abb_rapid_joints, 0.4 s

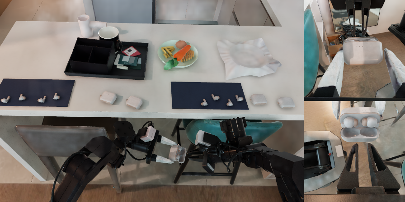R joints 15 116 -64 10 44 -49, 344 -117 16, 15 76 -63, 98 -21 -2, 15. L joints -29 154 -73 -83 -72 -7, 357 -53 8, -22 -98 -2, -98 22 0, 60. Camera 5 15 751, 61 2 -79, 6 -100 2
T_ROB_R: MoveAbsJ [15.3,116.0,-63.7,10.0,44.3,-49.2], vmax, fine, tool0;
T_ROB_R: g_MoveTo 15.4;
T_ROB_L: MoveAbsJ [-29.3,153.5,-73.3,-83.0,-72.5,-6.7], vmax, fine, tool0;
T_ROB_L: g_MoveTo 59.5;

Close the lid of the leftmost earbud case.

T_ROB_R: MoveAbsJ [13.0,116.4,-54.3,-3.7,50.2,-47.7], vmax, fine, tool0;
T_ROB_R: g_MoveTo 8.9;
T_ROB_L: g_MoveTo 19.5;
